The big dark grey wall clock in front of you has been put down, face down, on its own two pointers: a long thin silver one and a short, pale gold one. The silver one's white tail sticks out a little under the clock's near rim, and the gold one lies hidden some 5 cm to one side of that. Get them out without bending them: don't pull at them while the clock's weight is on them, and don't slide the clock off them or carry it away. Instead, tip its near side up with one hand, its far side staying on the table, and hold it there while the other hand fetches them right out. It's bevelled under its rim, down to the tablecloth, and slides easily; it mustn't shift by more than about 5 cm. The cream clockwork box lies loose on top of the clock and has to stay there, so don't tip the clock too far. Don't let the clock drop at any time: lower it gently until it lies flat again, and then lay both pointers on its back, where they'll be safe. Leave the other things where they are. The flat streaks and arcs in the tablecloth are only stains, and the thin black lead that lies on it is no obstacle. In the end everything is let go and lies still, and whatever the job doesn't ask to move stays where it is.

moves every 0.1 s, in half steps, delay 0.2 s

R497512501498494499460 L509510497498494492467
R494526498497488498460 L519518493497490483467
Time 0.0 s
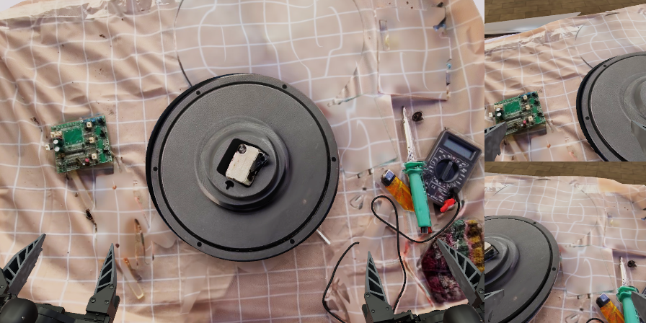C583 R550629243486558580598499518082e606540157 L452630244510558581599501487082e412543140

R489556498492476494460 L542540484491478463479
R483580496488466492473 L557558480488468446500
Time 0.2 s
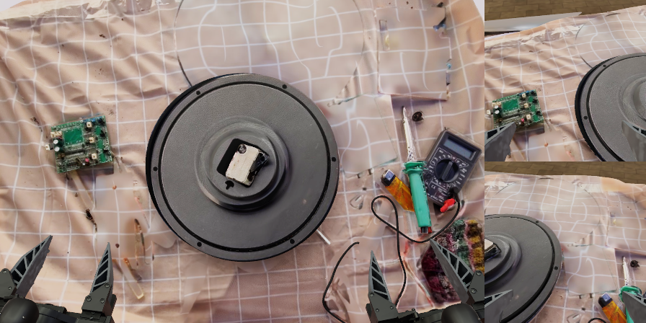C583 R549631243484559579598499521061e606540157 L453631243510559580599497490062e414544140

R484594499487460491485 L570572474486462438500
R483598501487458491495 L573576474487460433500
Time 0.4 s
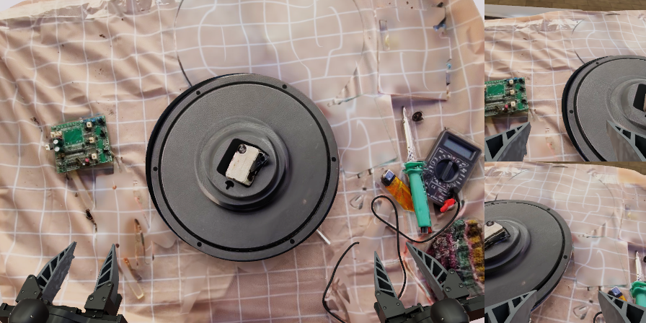C583 R547639242475563574594498534030e605542160 L460638241513560579597475502050e420548139

R485598504487458491500 L575578473485458432500
R482598505487460491500 L574578475482458433500
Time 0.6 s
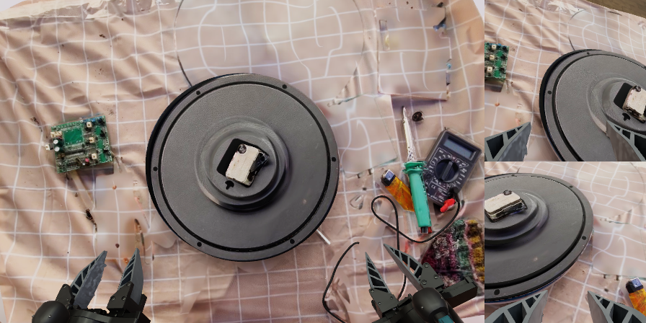C583 R545647241468566567589498545025e604545163 L465643239516560578590459514050e426551138

R482594505488462492500 L572578478485458432500
R479590506488462492500 L568582480485458432500
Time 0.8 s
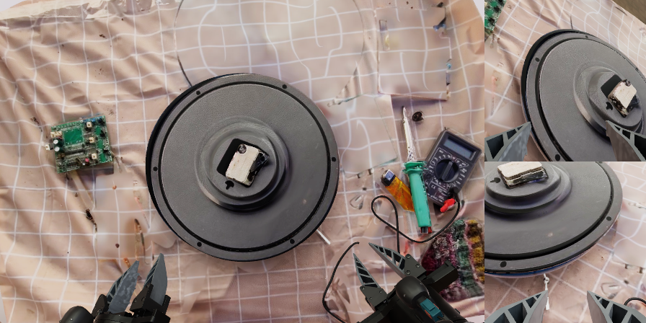C583 R543659240458572556579498561025e600550169 L475653235520560577569435533050e436556139

R484564509492472494500 L553588492485462440500
R488538511497484498500 L539588507486466445500
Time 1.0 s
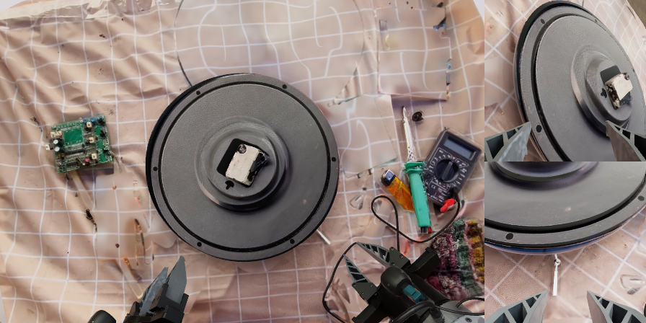C583 R542667239454575548572499570025e596553173 L480658234523559577551425542050e443558141

R493518507498492499500 L520566513491482470500
R496508502 L510546514497494493500
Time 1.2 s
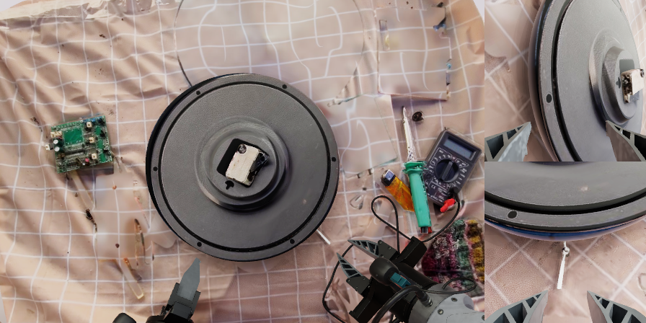C583 R540672240451576542565500576025e592556178 L485667233526558578528419551050e450562147

L503520509
L502508504
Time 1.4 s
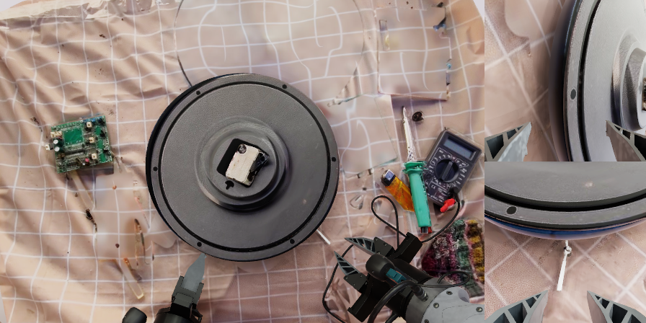C583 R540674240451577541564500577025e591557179 L487673234527557578518418554050e454565154

hold
hold
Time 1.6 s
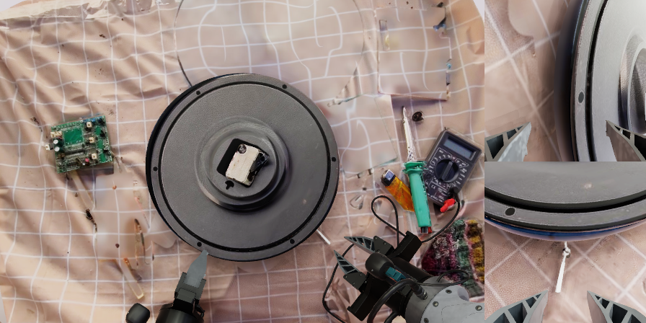C583 R540674240451577541564500577025e591557179 L487675234526557578518418554050e455566157

hold
hold
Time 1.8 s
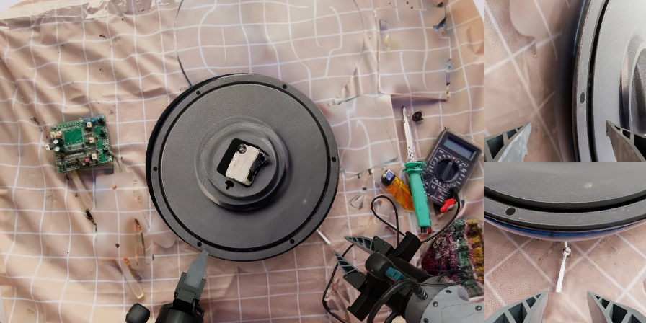C583 R540674240451577541564500577025e591557179 L487675234526557578518418554050e455566157

L504506515
L511514527
L514512536
L513508538
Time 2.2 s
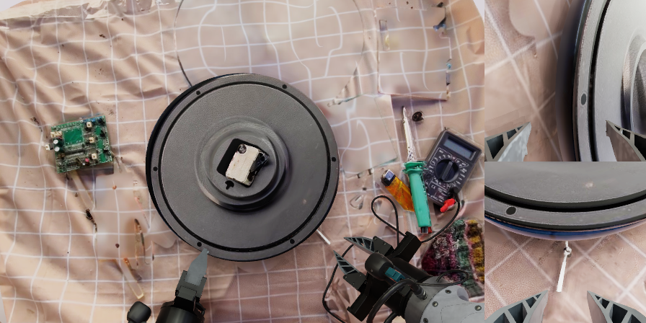C583 R540674240451577541564500577025e591557179 L488676236526557578518418554050e456567159

L509502530
L507500522
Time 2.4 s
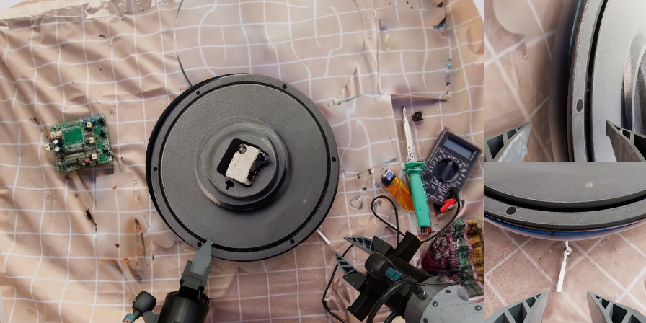C583 R540674240451577541564500577025e591557179 L489677239526557578518418554050e457568164

L503502509
hold
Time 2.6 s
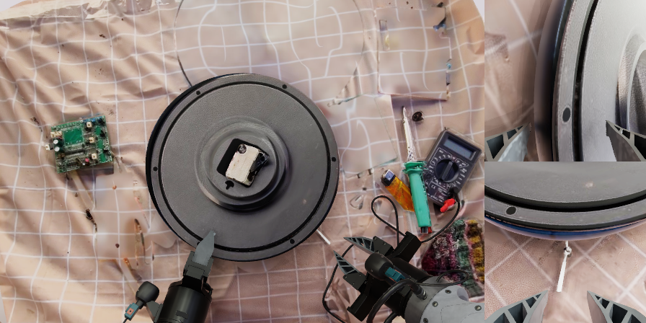C583 R540674240451577541564500577025e591557179 L490677242526557578518418554049e458568166

hold
hold
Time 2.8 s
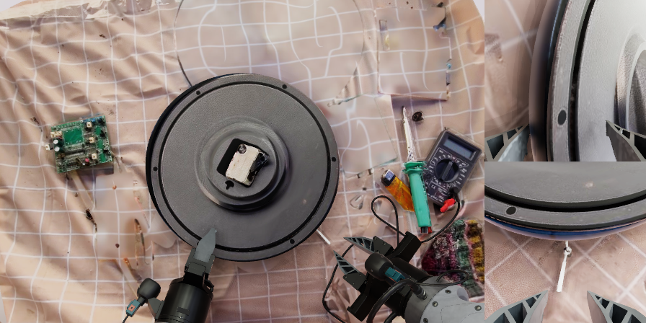C583 R540674240451577541564500577025e591557179 L491677243526557578518418554049e458568167

hold
L499496497498500499460
L499492494497500501460
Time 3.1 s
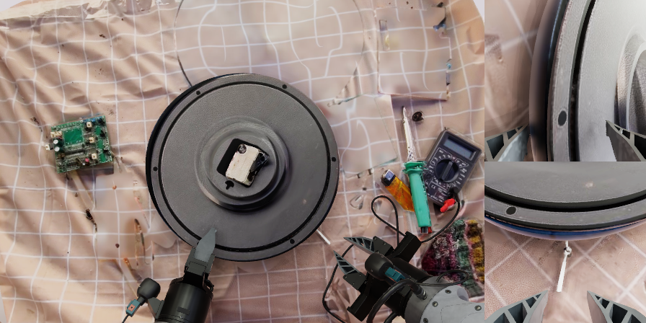C583 R540674240451577541564500577025e591557179 L490677243526557578518418554049e458568167

L497492498500500500472
L498496499500500500472
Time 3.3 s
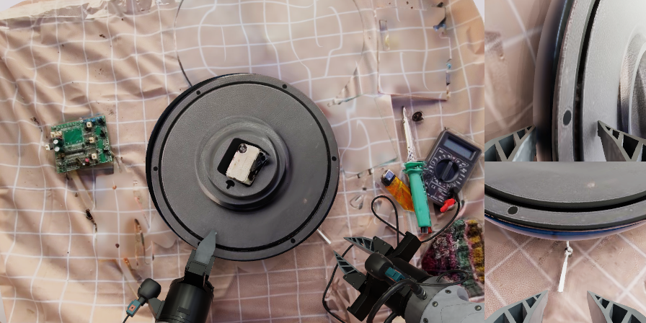C583 R540674240451577541564500577025e591557179 L491677243526558577518419555038e458568166

L497498501500500500472
hold
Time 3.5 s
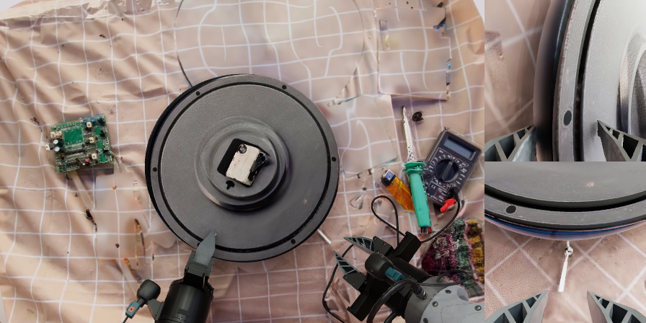C583 R540674240451577541564500577025e591557179 L491676242526558577518419555038e458568164

hold
hold
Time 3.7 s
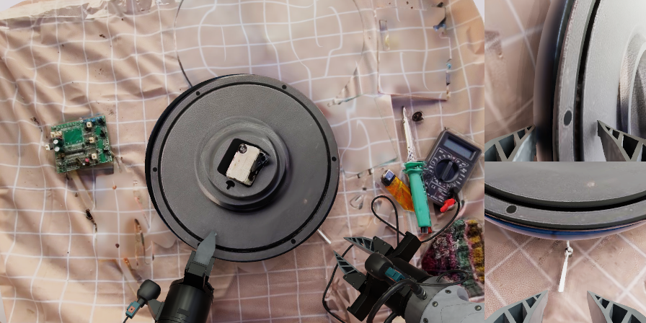C583 R540674240451577541564500577025e591557179 L491676242526558577518419555038e458568164

hold
hold
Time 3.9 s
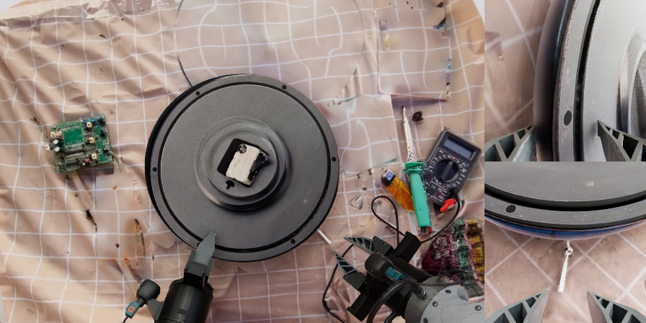C583 R540674240451577541564500577025e591557179 L491676242526558577518419555038e458568164

hold
hold
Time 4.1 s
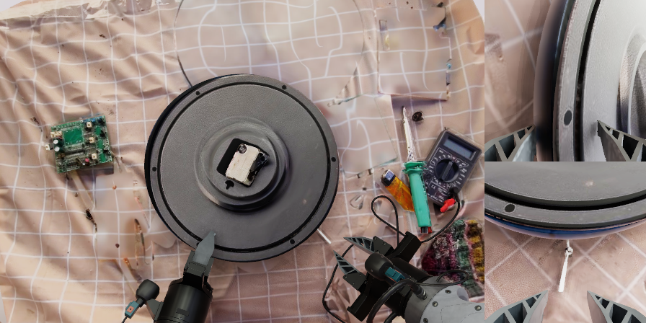C583 R540674240451577541564500577025e591557179 L490676242526558577518419555038e458568164

L502494501
L502490501497502501490
L502480504492502502490
L501472506489500502490
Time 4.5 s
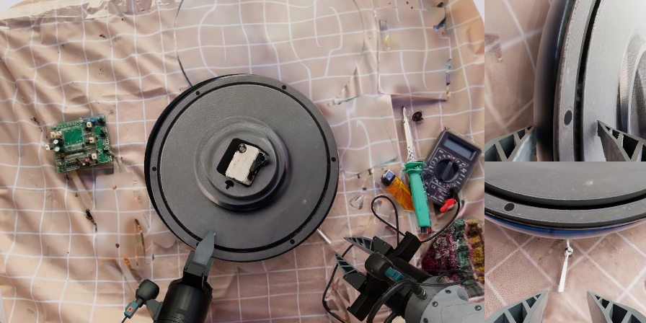C583 R540674240451577541564500577025e591557179 L490675242526559576518419556038e457567162

L501468506489500502490
L501468506490500501490
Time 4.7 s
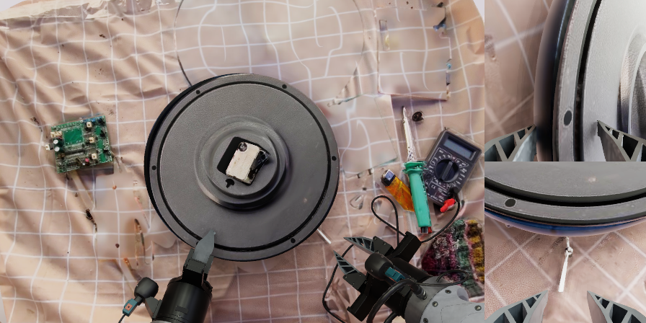C583 R540674240451577541564500577025e591557179 L490674243526562574519422559038e456567159

L501470506492500502490
L501474506492500502490
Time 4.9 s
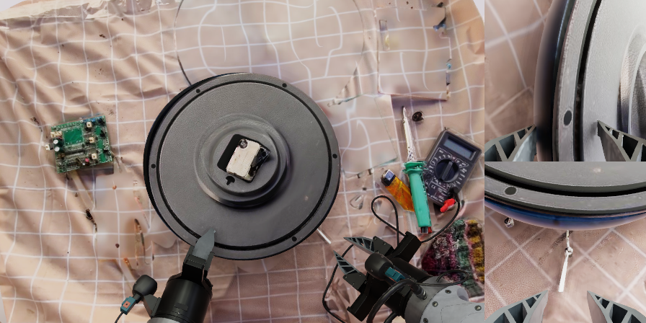C583 R540674240451577541564500577025e591557179 L491670243525566571520425563038e455565154

L501482506
L499488504
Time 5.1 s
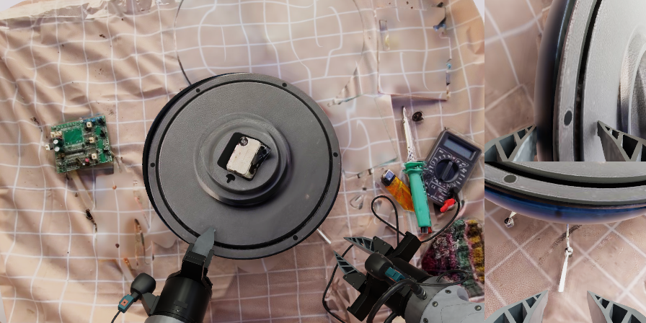C583 R540674240451577541564500577025e591557179 L491668244525568569520427565038e454565152

L501494503
L499496502
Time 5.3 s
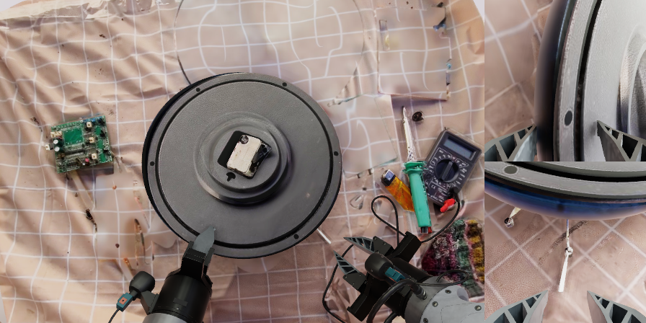C583 R540674240451577541564500577025e591557179 L491667244525569568520428566038e454564151

hold
hold
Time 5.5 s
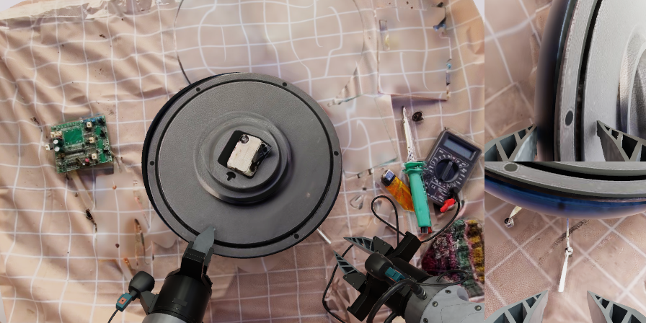C583 R540674240451577541564500577025e591557179 L491666244525569568520428566037e454564151

hold
hold
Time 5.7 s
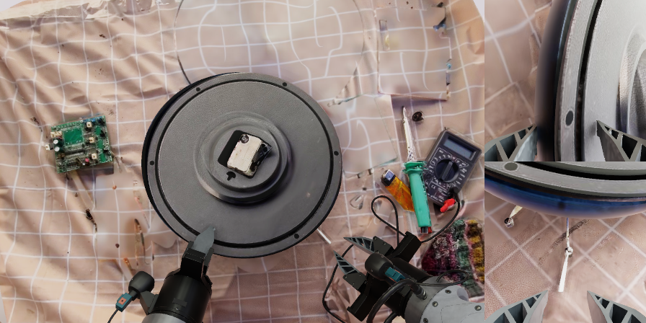C583 R540674240451577541564500577025e591557179 L491666244525569568520428566037e454564151

R492500497500504500500
R484502494500508500500
R459504485502516501500
R443504481502524501500
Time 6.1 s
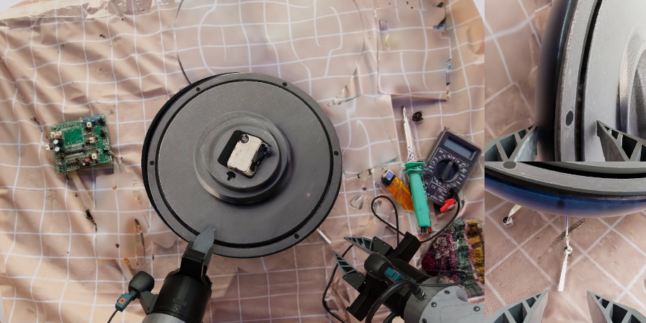C583 R539674240452577541565500576025e590557179 L491666244525569568520428566037e454564151

R419508470498530503500
R408510468498536503500
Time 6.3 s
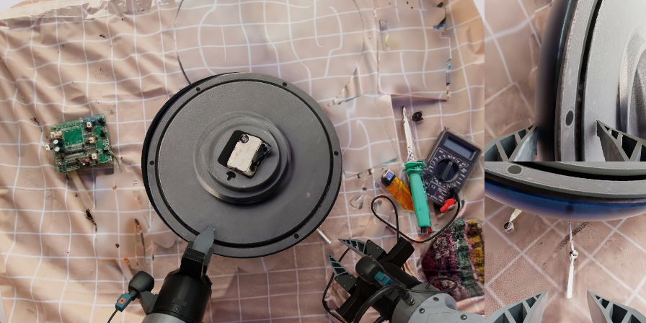C583 R536675239455577545570498572025e589559177 L491666244525569568520428566037e454564151

R413516486499532504500
R426522503499528504500
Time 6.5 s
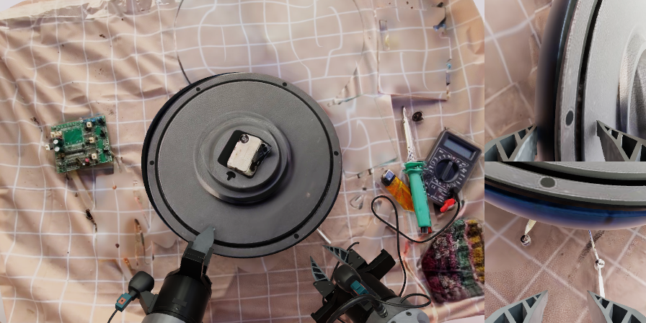C583 R529676237461577550577498563025e584561174 L491666244525569568520428566037e454564151

R461520519502522501500
R472512520501514503500
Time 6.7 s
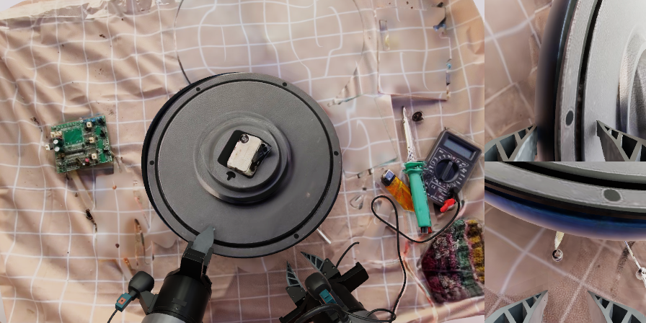C583 R521678235466577553584499555025e577564171 L491666244525569568520428566037e454564151

R493506514500506500500
R499500509
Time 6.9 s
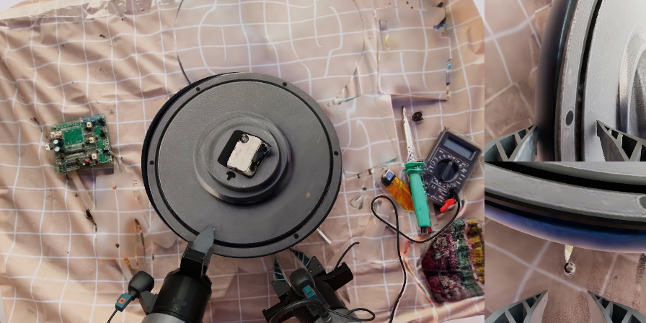C583 R517680236469577556587500549025e572566172 L491666244525569568520428566037e454564151

R502498504
hold
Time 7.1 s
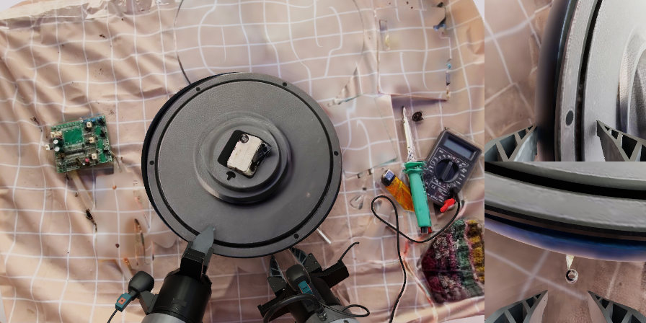C583 R516680238469577556588500548025e570566172 L491666244525569568520428566037e454564151

hold
hold
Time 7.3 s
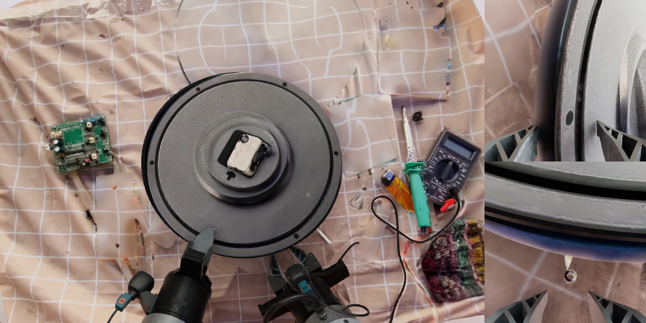C583 R516680238470577556588500548025e570566173 L491666244525569568520428566037e454564151

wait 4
R497510512
R492518523
R488512526
R488504518
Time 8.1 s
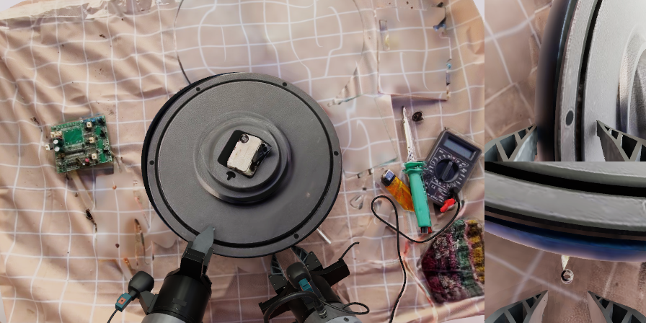C583 R517682239470577556588499548025e569567174 L491666244525569568520428566037e454564151

R493502507
R496502502
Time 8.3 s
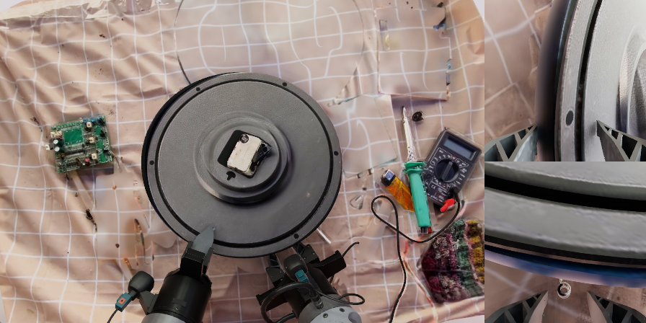C583 R516683241470577556588499548025e566567176 L491666244525569568520428566037e454564151

R497500501
hold
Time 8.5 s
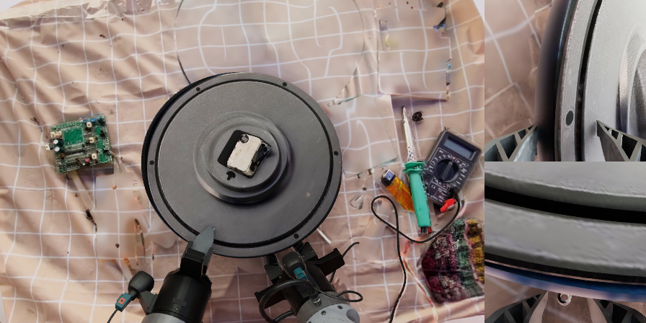C583 R515683242470577557588499548025e566567176 L491666244525569568520428566037e454564151

hold
R498500499499500502481
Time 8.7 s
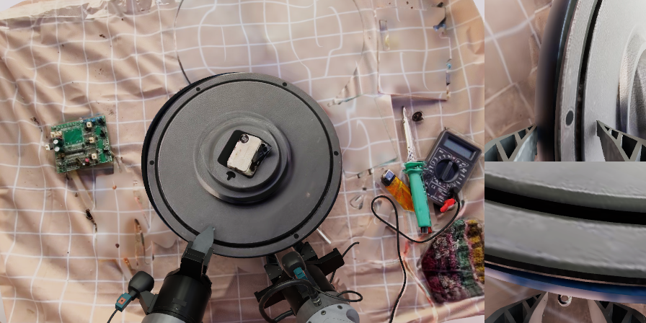C583 R515683242470577557588499548025e566567176 L491666244525569568520428566037e454564151

R498500499499500502481
R500500500500500500490
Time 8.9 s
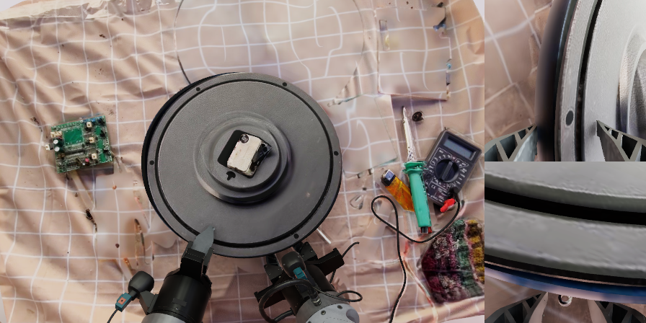C583 R515683242470577556588500548021e566567176 L491666244525569568520428566037e454564151

R500500500
R504494493
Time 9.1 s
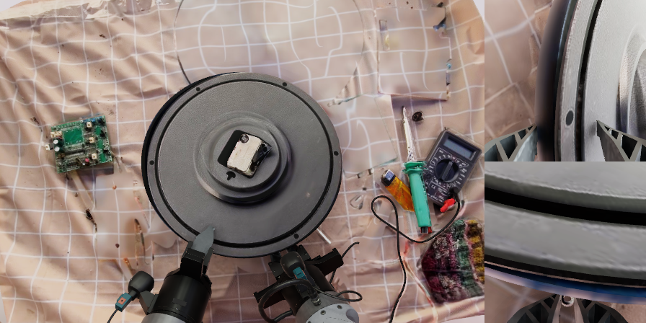C583 R515683242469577556588500548007e566567176 L491666244525569568520428566037e454564151

R506490487
R518486466
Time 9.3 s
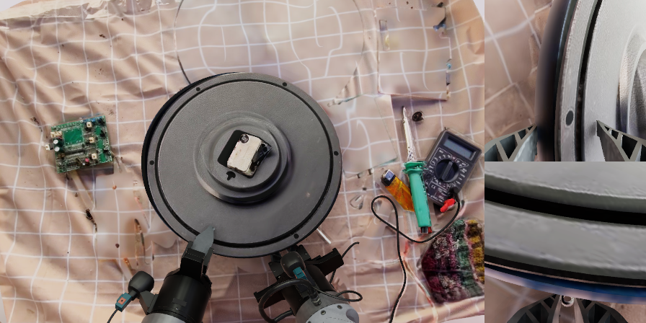C583 R515683242470577556588500548007e566567176 L491666244525569568520428566037e454564151

R527484448
R539492427
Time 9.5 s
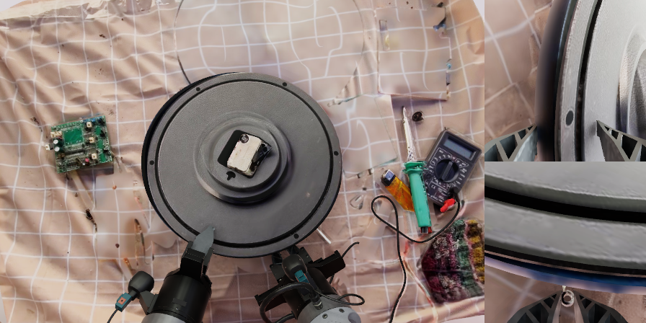C583 R516681240469577557588500548007e568567174 L491666244525569568520428566037e454564151

R543498418
R539506423
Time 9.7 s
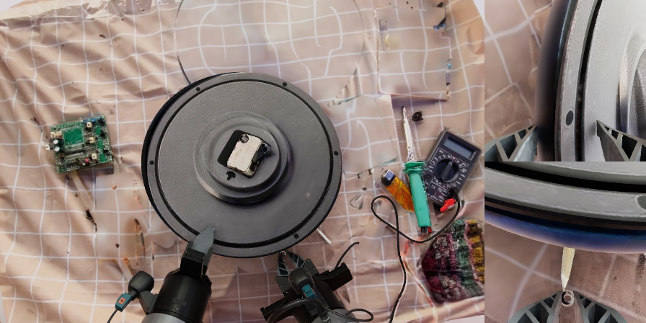C583 R518680235469577557588500548007e572566170 L491666244525569568520428566037e454564151

R532512430
R522512452
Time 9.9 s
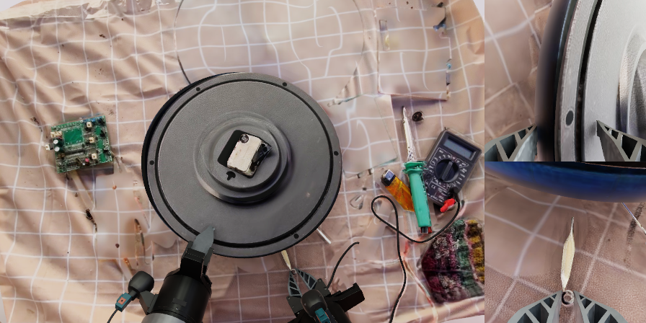C583 R523680228470577557588500548007e575564166 L491666244525569568520428566037e454564151

R515514467
R504508486
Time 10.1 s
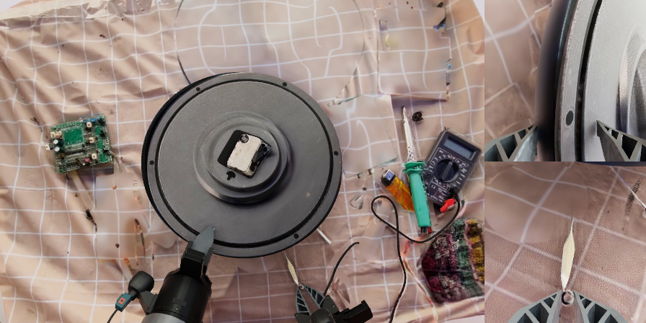C583 R525681222470577557588500548007e577563164 L491666244525569568520428566037e454564151

R498506492
R495502497
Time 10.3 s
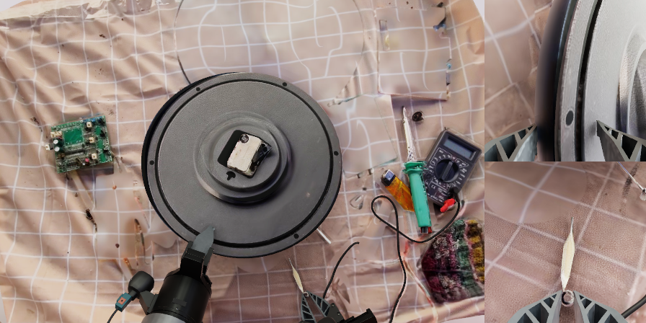C583 R527682220470577556588499548007e577563163 L491666244525569568520428566037e454564151

R497502498
R496500499
